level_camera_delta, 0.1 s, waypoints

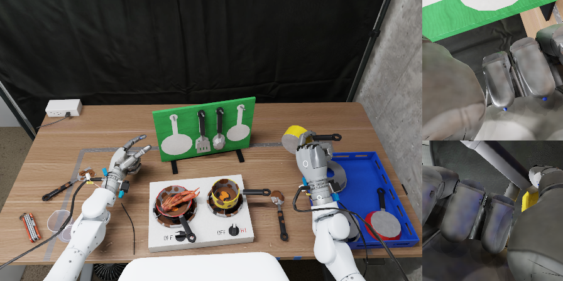R 339 769 686, 55 1 83, 44 85 -30, 16, tips -59 -151 230, -56 -174 230, -30 -144 134, -9 -147 130, 10 -154 122. L -221 861 730, 92 -9 39, -31 47 83, 95, tips -74 115 223, -77 229 222, -30 153 127, -9 155 124, 10 161 115. Camera 1013, 0 75 66, 100 0 0

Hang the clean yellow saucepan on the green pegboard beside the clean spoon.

R469489503497484479484m500500500
